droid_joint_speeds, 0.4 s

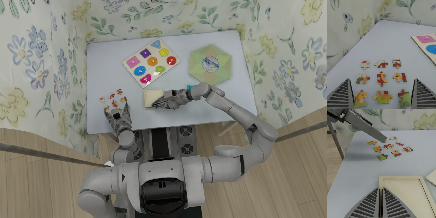R joints -66 -59 -44 -115 27 -23 47, 397 13 37, 5 79 -62, 100 -6 0, 4. L joints 127 -4 18 -155 -11 56 43, 387 226 77, 73 27 -62, 34 -94 0, 119. Camera -11 -11 1272, 29 -2 -96, -10 -99 -1

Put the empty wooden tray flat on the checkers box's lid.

[-0.12, -0.17, 0.19, -0.18, 0.22, -0.12, -0.19, 1.00, 0.00, 0.00, 0.00, 0.00, 0.00, 0.00, 0.00, 0.00]
